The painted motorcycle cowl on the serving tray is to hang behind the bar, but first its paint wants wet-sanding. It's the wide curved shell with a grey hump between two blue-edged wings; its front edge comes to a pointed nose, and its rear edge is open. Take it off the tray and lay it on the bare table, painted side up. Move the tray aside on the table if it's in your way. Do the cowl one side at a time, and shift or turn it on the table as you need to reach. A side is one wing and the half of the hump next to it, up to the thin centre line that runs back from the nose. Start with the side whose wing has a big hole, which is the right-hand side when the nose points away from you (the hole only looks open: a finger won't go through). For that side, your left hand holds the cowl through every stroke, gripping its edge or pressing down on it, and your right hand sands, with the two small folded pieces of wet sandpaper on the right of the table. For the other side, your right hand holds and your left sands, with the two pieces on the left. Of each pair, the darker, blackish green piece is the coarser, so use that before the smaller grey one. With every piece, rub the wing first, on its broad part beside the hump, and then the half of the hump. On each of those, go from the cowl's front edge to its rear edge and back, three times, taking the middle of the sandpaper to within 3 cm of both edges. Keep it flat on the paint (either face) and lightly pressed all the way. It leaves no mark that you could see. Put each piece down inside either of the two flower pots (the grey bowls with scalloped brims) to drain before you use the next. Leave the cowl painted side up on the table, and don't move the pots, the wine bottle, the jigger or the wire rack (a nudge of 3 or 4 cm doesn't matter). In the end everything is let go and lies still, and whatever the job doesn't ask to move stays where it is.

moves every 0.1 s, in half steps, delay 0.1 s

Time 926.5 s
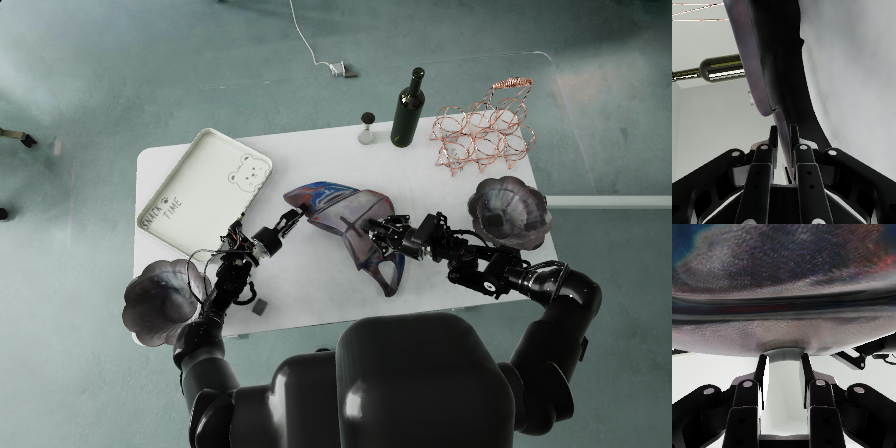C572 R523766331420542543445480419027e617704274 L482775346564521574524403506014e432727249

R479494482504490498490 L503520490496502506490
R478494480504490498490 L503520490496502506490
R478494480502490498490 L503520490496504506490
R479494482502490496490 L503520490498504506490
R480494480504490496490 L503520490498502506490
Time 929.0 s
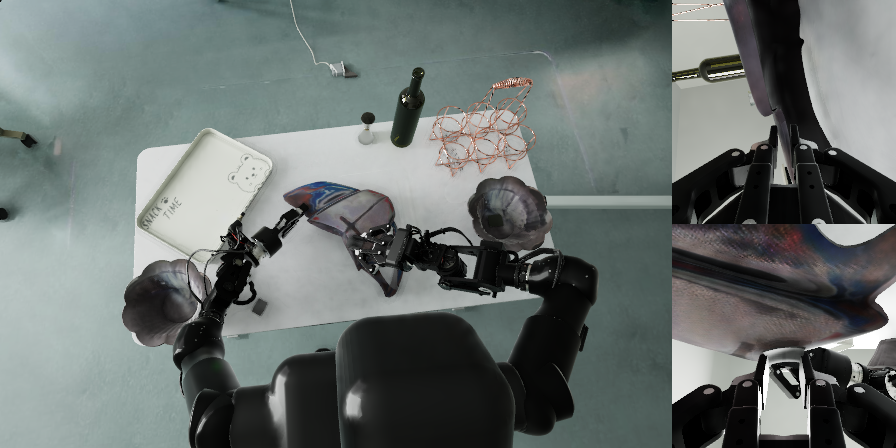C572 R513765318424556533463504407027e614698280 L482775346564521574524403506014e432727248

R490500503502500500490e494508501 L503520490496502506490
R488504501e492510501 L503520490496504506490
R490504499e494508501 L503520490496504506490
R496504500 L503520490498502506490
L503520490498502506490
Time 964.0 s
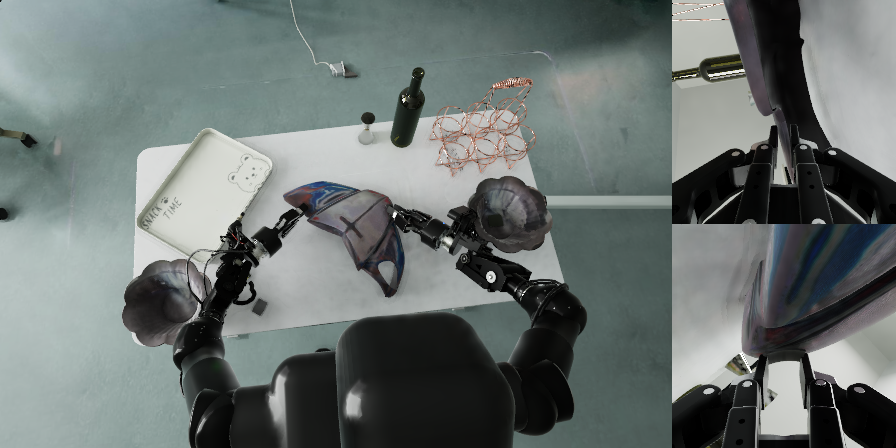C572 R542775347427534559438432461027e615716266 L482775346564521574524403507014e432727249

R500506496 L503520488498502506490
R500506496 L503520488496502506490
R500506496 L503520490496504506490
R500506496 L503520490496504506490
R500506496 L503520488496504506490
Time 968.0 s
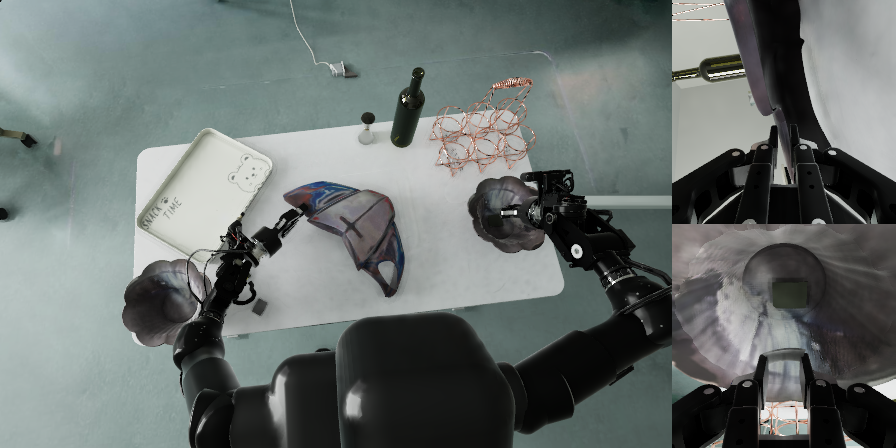C572 R620766343497593537400499493027e634681262 L482775346564521574524403507014e432727249

R493562509 L503520488498502506490
R493550507 L503520488496504506490
R493540507 L503520488496504506490
R495522508 L503520490496504506490
R495516508 L503520490496504506490
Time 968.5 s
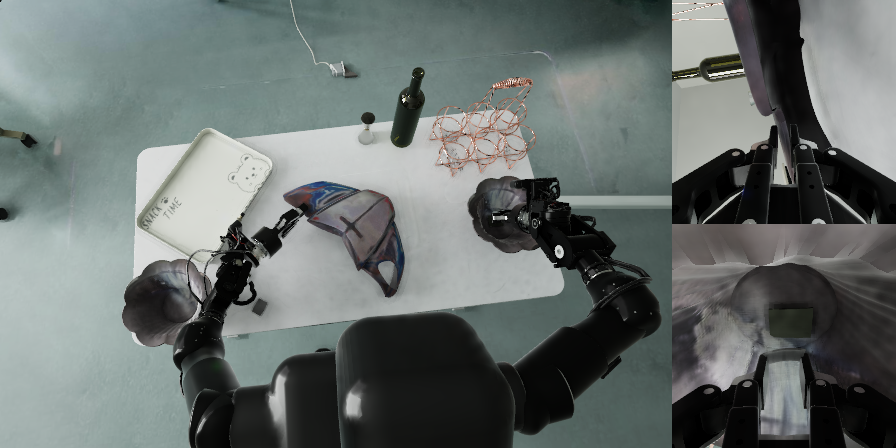C572 R620779344497593536400499493027e631688266 L482775346564521574524403506014e432727248

R497516510 L503520488496502506490
R496518506 L503520488498502506490
R495514508 L503520488498502506490
R497512508 L503520490496504506490
R497512508 L503520488496504506490
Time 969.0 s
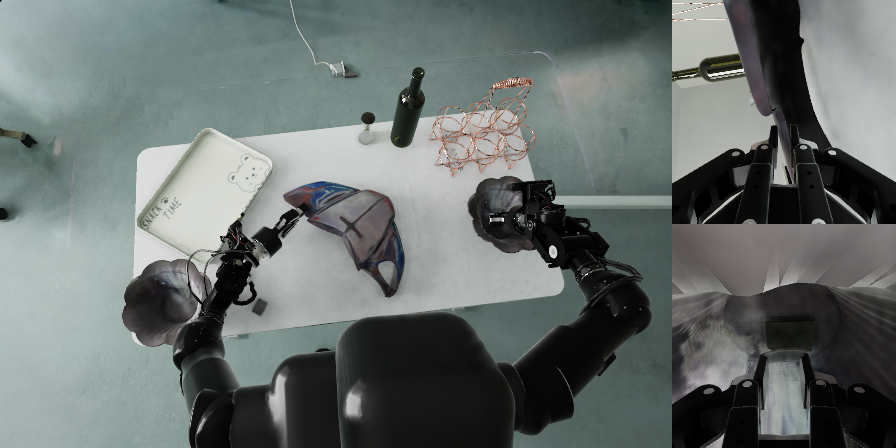C572 R620784344497593536400499493027e629691267 L482775346564521574524403506014e432727248

R498512506 L503520488496504506490
R495510508 L503520490498502506490
R497504508 L503520490498502506490
R498500506 L503520488496502506490
R496498502 L503520488496504506490
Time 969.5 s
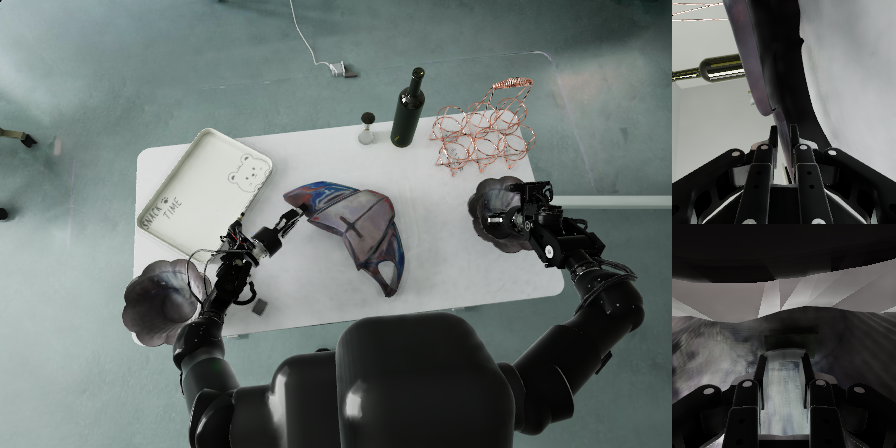C572 R620787345497593537400499493027e628693268 L482775346564521574524403506014e432727248

R496498502 L503520488496504506490
R498498504 L503520490496504506490
L503520490498502506490
L503520488498502506490
L503520488496502506490
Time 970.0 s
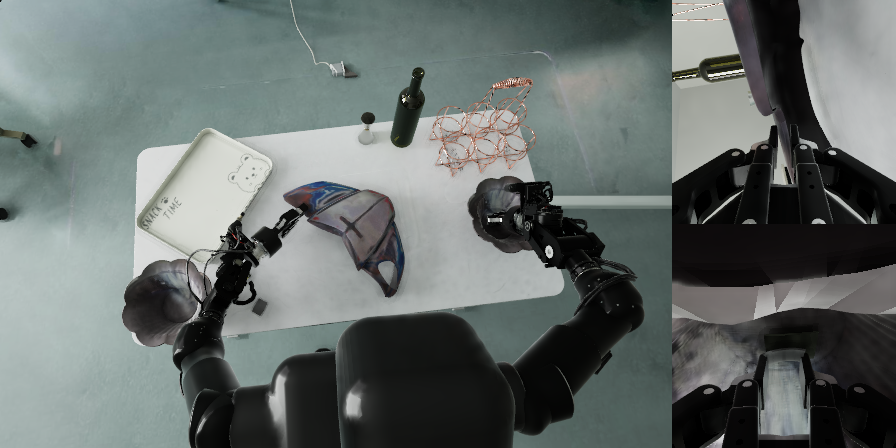C572 R619787345496593537400499493027e628693268 L482775346564521574524403506014e432727248

L503520488496504506490
L503520488496504504490
L503520490496504504490
L503520490498504506490
L503520488498502506490
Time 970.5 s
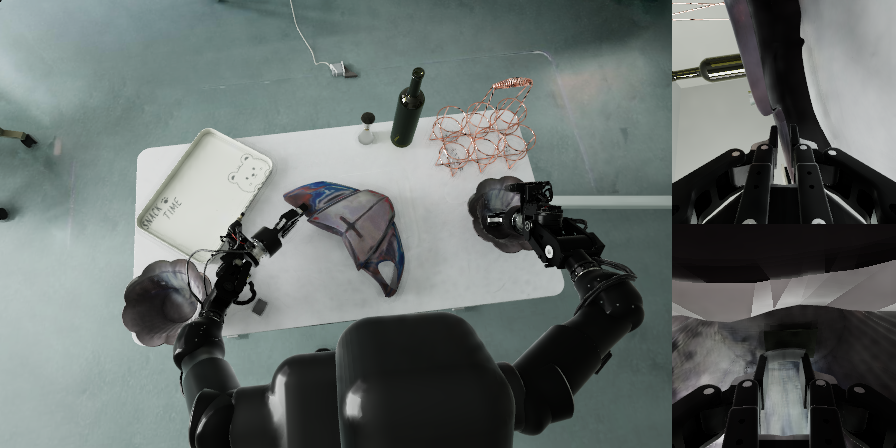C572 R619787345496593537400499493027e628693268 L482775346564521574523403507014e432727249

R500500500502500500514 L503520488496502506490
R500500500502500500514 L503520488496502506490
R502500496500500500512 L503520490496504506490
L503520490496504506490
L503520488496504506490
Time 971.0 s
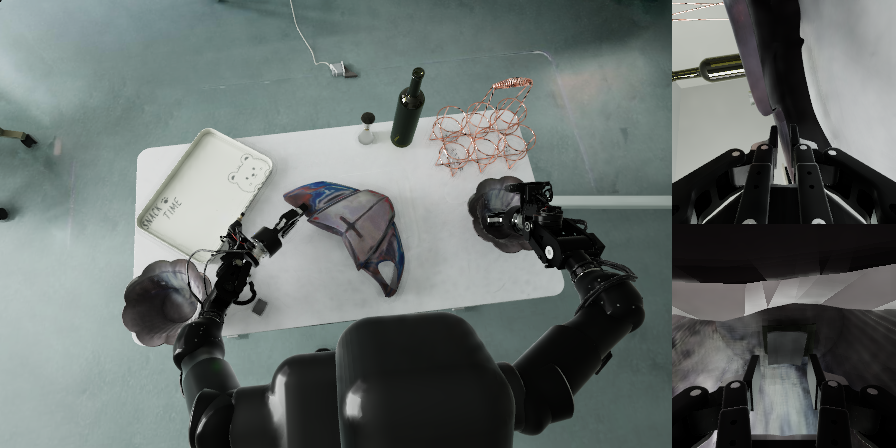C572 R619786345496592538400498493039e628693268 L482775346564521574524403507014e432727248

L503520488498502506490
L503520490498502506490
L503520488496502506490
L503520488496504506490
L503520488496504506490
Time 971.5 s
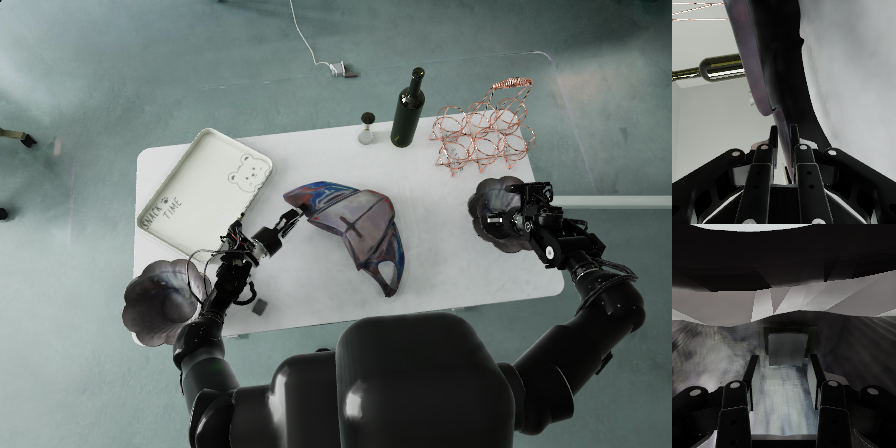C572 R619786345496593538400498493039e628693268 L482775346564521574524403506014e432727248

L503520490498504506490
L503520490498502506490
L503520488496502506490
L503520488496502506490
L503520490496504506490
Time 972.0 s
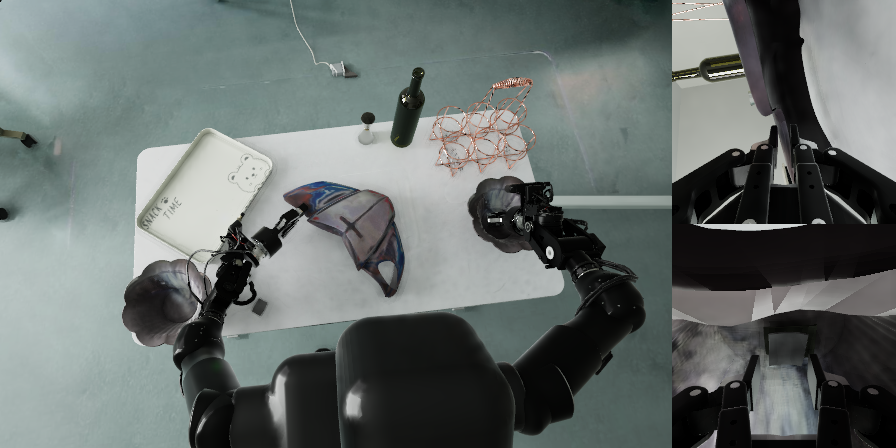C572 R619786345496593538400498493039e628693268 L482775346564521574524403506014e432727248

L503520490496504506490
L503520488496504506490
L503520488498502506490
L503520490498502506490
L503520488496502506490
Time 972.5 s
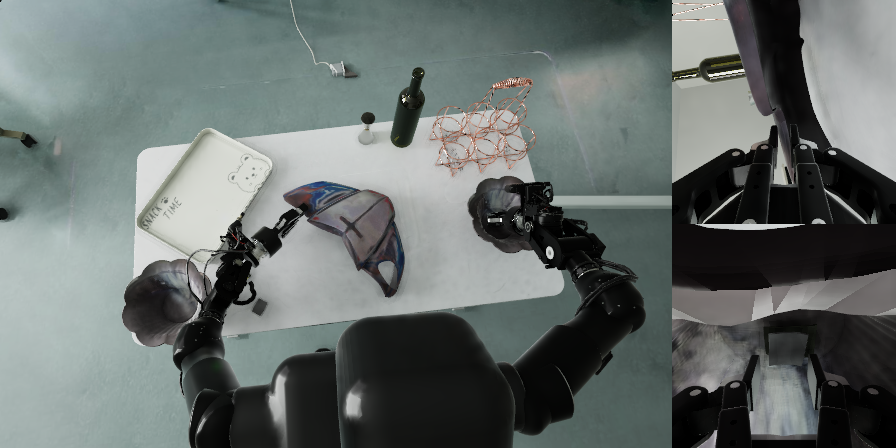C572 R619786345496593538400498493039e628693268 L482775346564521574524403506014e432727248

R500492500 L505518490496502504490
R500482498 L505514490494502503490
R500460496 L504506494492502499490
R500440496 L506496497490500495490
R504426498 L506486500491498493490
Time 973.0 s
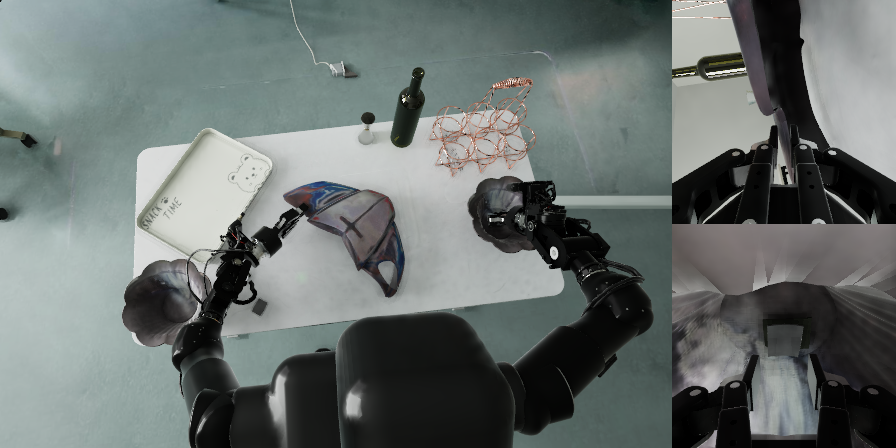C572 R619781344496593537400498493039e630690266 L482775346564523574523403510014e432727248

R506422497 L506476504493498491490
R504440498 L505474506497500492490
R502440496502500500500 L507466511497498490490
R499434492500502504500 L509460515495496490490
R502450498 L507466511499498492490
